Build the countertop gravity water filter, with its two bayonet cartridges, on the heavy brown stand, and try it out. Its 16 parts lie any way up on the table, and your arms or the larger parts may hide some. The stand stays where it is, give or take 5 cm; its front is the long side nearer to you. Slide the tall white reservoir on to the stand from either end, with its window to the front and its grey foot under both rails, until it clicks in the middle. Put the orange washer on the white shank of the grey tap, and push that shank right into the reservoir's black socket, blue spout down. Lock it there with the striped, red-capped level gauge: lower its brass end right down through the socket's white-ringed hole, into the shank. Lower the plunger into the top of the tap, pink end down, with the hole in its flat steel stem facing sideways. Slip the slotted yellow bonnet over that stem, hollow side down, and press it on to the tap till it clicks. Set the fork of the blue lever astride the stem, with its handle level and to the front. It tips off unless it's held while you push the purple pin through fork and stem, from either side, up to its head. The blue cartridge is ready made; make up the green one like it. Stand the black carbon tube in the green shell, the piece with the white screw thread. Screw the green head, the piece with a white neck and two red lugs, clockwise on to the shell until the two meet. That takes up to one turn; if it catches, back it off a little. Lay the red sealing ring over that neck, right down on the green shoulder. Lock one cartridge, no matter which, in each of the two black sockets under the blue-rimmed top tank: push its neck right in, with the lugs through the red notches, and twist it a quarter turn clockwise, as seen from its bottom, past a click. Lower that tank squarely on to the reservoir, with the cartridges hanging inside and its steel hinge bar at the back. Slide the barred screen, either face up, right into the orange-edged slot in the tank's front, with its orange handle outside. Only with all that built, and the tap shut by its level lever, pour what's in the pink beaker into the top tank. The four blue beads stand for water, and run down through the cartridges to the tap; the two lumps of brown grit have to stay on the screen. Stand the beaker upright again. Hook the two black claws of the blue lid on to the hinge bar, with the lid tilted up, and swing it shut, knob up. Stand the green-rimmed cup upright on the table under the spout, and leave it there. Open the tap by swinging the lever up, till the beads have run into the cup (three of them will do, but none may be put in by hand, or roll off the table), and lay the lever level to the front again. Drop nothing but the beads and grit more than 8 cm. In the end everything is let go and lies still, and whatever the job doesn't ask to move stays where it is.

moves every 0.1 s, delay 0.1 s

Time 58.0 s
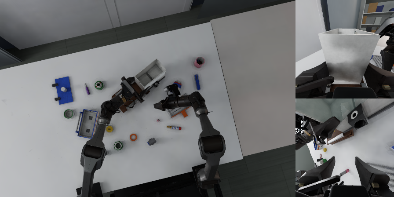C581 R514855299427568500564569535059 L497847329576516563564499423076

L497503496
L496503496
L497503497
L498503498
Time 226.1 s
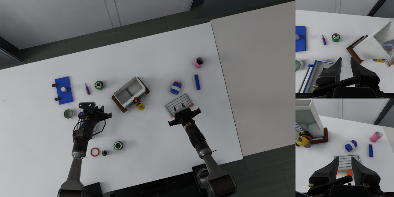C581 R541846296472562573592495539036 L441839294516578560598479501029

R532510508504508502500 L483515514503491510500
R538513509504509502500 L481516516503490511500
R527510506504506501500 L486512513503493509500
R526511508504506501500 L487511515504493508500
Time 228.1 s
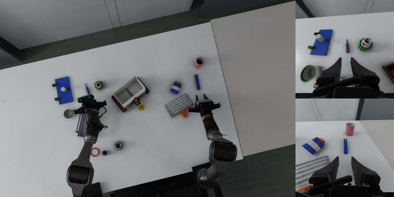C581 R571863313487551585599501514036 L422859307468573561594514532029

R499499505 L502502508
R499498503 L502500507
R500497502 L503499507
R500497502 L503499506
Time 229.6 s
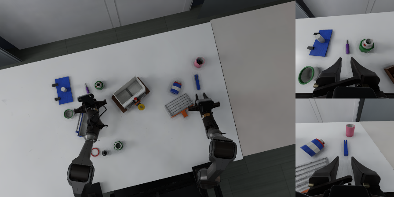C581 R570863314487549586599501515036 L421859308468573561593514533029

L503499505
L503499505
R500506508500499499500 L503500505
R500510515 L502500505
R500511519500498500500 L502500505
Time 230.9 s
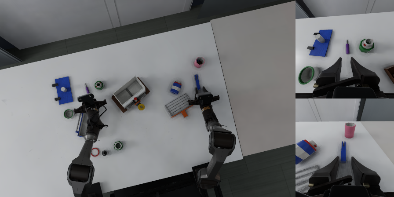C581 R571868324486548586599500516036 L421859308468573561593514533029

R494505506 L503500505
R496504504 L502499505
R496503501 L502499503
R497502500 L502499502
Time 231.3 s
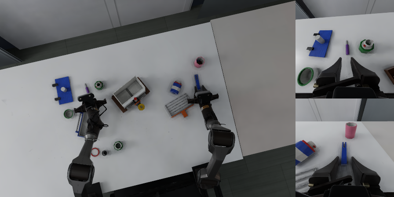C581 R570869325485548586599500517036 L421859309468572561593514533029

R497502500 L502500501
R497502500 L502500501
R497502500 L502500501
R497502500 L502500501
R497502500 L502500501
R497501500
R498501500
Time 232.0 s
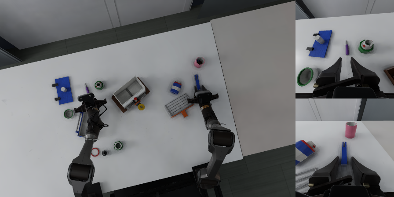C581 R570869325485549586599500517036 L422859310468572561593514533029

hold
hold
hold
R499500500500500500494
R499500500500500500494
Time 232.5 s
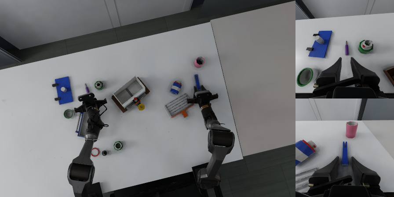C581 R570870325485549586599501517035 L422859310468572562593514533029

R500500500500500500488
R500500500500500500488
R500500500500500500488
R500500500500500500488
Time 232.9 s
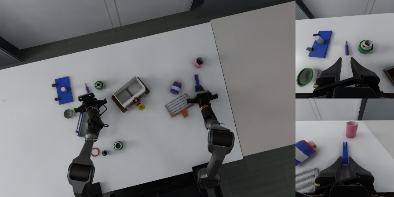C581 R569870325485549586599501517019 L422859310468572562593514533029

R500500500500500500490
R500500500500500500492
R500500500500500500495
R500500500500500500495
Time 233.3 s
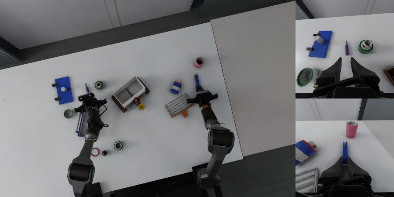C581 R569870325485549586599501517014 L422859310468572562593514533029

R500500500500500500504
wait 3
L498507508500499500500
L497512514500498500500
L496515516500497500500
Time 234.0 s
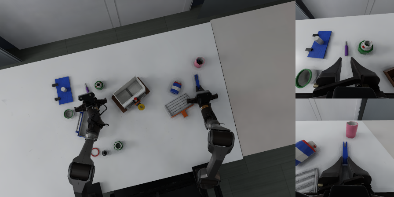C581 R569870325485549586599501517014 L422860311468572562594514533029

L494514513
L493512509
L493509506
L492508505
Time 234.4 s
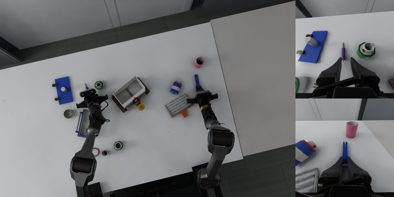C581 R569870325485549586599501517014 L422865316468572562593514533029

L492504503
L492504503
L492504504
L492505505
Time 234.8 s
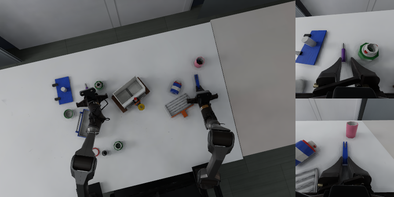C581 R569870325485549586599501517014 L421867318467572562593514533029

L493505504
L494504502
L495502500
L496500500
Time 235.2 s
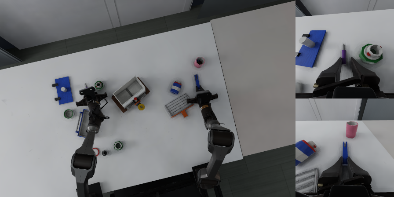C581 R569870325485549586599501517014 L420869319467572561593514534029

L496500500
L496500499
L496500499
L496500499
L496500499
L496500499
L496500499
L496500499
L496500499
L496500499
L497500499
L497501499
L498501499
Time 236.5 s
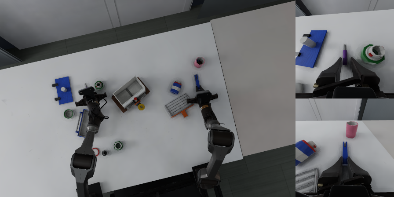C581 R569870325485549586599501517014 L420869319466572561593514535029

L498501499
L498501499
L498501499
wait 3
L500501499500500500494
L500501499500500500494
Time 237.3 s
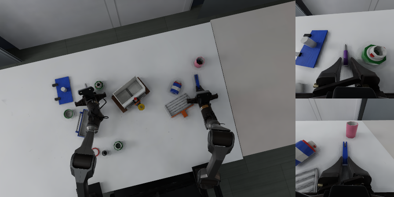C581 R569870325485549586599501517014 L419869319466572561593514535027

L500501499500500500489
L500501499500500500489
L500501499500500500490
L500501499500500500493
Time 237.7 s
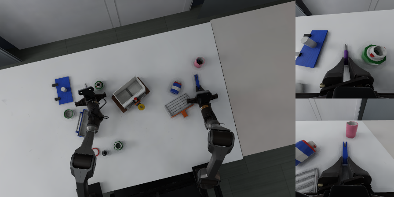C581 R569870325485549586599501517014 L419869319466572561593514535013

L500501499500500500494
L500501499500500500495
L500501499500500500495
L500501499500500500504
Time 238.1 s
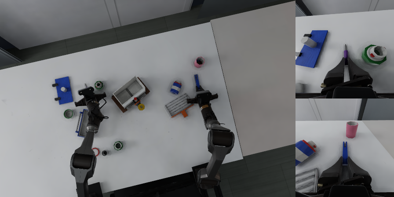C581 R569870325485549586599501517014 L419869319466571561593514535012

hold
hold
hold
R500494499 L501494499
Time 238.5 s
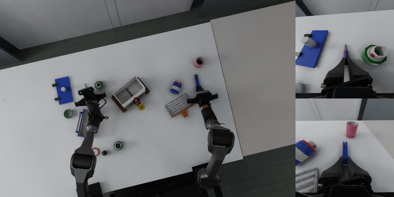C581 R569870325485549586599501517014 L419869319466571561592514535012

R500488500 L501488499
R497471498500499500500 L501475491497501500500
R494456497501497500500 L501461483496503500500
R484455491501494500500 L504462473493506500500
R476463484501492500500 L507470466491508499500
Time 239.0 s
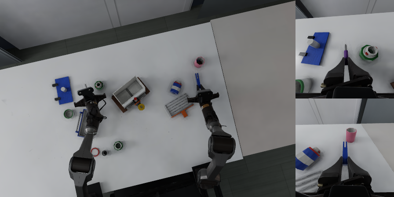C581 R569860326484549586598501518014 L420861316468573560594514532012

R470471480500492500500 L509479462490510499500
R466477477499491500500 L513486464490512499500
R465480476500492500500 L516488467491513499500
R465481476500492500500 L519489470492514498500
